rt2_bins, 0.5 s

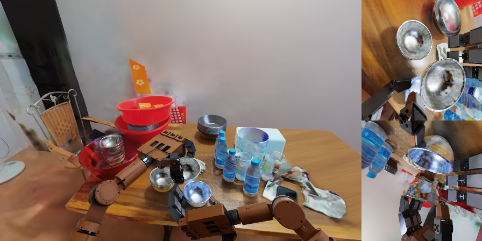R 561 -73 54, 98 -20 -2, -19 -88 -45, 78, tips -131 -42 140, -186 -135 127, -159 -163 127, -132 -187 115. L 606 22 149, -13 -6 -99, 97 20 -14, 82, tips -129 46 139, -191 156 111, -147 169 125, -120 194 115. Base. Camera 76 -1 657, 89 2 -45, 1 -100 -2

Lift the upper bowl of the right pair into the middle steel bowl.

0 128 128 128 128 128 128 82 128 128 128 128 128 128 128 128 128 128 128 128 156 203 121 132 158 186 85 128 128 128 128 128 128 128 128 128 128 128 128 128 128 128
